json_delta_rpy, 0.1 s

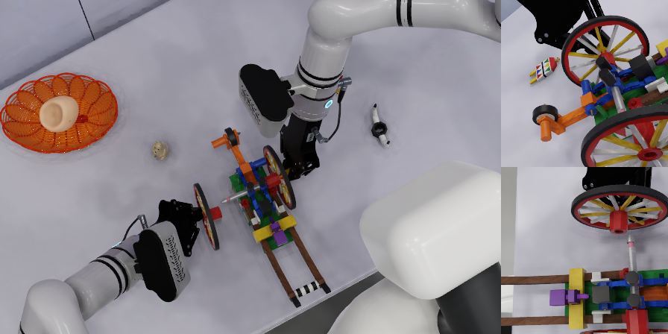R 311 -35 81, -21 29 -93, 96 -12 -26, 14. L 337 117 45, 24 -74 -63, -81 21 -55, 2. Camera 14 224 1205, 28 -17 -94, -53 -85 0

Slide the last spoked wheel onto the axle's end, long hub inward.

{"right": {"grip": 0.14}, "left": {"position": {"x": 1.0, "y": -0.8, "z": 0.6}, "rotation": {"roll": -0.7, "pitch": 1.8, "yaw": 1.7}, "grip": 0.00}}
